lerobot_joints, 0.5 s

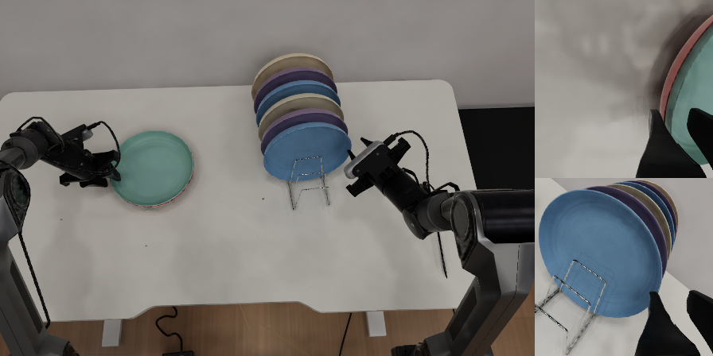R joints -1 110 -32 -27 -52 -20, 414 -231 174, 83 34 -45, 53 -75 41, 30. L joints 12 135 -86 -27 47 16, 426 326 43, 5 -33 -94, 25 -91 33, 29. Camera -9 -33 994, 41 -1 -91, -4 -100 -1
{"right_j1.pos": -0.7, "right_j2.pos": 110.5, "right_j3.pos": -32.4, "right_j4.pos": -26.8, "right_j5.pos": -51.8, "right_j6.pos": -20.0, "right_grip.pos": 30, "left_j1.pos": 12.3, "left_j2.pos": 135.3, "left_j3.pos": -86.0, "left_j4.pos": -27.2, "left_j5.pos": 47.2, "left_j6.pos": 15.8, "left_grip.pos": 29}

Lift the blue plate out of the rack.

{"right_j1.pos": -0.7, "right_j2.pos": 110.5, "right_j3.pos": -32.4, "right_j4.pos": -26.8, "right_j5.pos": -51.8, "right_j6.pos": -20.0, "right_grip.pos": 30, "left_j1.pos": 13.6, "left_j2.pos": 110.8, "left_j3.pos": -63.8, "left_j4.pos": -34.9, "left_j5.pos": 42.7, "left_j6.pos": 29.1, "left_grip.pos": 30}
